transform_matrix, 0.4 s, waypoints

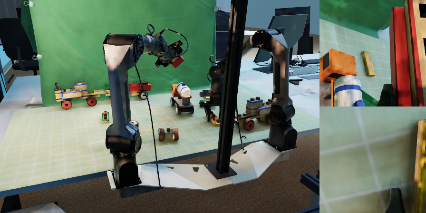R 269 -179 14, 0 0 -100, -19 -98 0, 51. L 380 -16 290, 71 -62 -33, -27 -68 69, 52. Camera -689 424 499, 88 -31 -36, -33 -94 0
right matrix: 0.981 -0.195 -0.001 0.269 -0.195 -0.981 0.000 -0.179 -0.001 0.000 -1.000 0.014; gripper: 0.051
left matrix: 0.651 -0.271 0.709 0.380 0.396 -0.676 -0.622 -0.016 0.648 0.685 -0.332 0.290; gripper: 0.052

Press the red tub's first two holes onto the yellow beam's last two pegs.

right matrix: 0.973 -0.233 0.002 0.265 -0.232 -0.969 0.083 -0.168 -0.018 -0.081 -0.997 0.072; gripper: 0.074
left matrix: 0.696 -0.167 0.698 0.315 0.591 -0.418 -0.690 -0.007 0.407 0.893 -0.193 0.304; gripper: 0.040
